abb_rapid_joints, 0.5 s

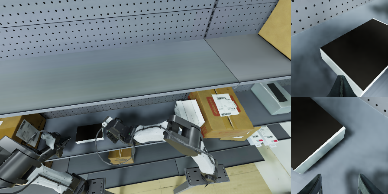R joints 64 122 77 5 13 7, 274 177 60, 53 57 -63, 76 -65 5, 39. L joints 59 100 42 -43 67 102, 246 416 65, 75 -54 -39, -59 -81 0, 0. Camera -96 -7 807, 62 -4 -78, -10 -99 -2
T_ROB_R: MoveAbsJ [64.4,122.1,77.2,4.8,13.3,7.4], vmax, fine, tool0;
T_ROB_R: g_MoveTo 39.5;
T_ROB_L: MoveAbsJ [58.6,99.8,41.6,-42.9,66.7,101.6], vmax, fine, tool0;
T_ROB_L: g_MoveTo 0.0;

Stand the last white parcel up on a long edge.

T_ROB_R: MoveAbsJ [65.4,123.6,79.0,8.0,9.4,6.9], vmax, fine, tool0;
T_ROB_R: g_MoveTo 40.6;
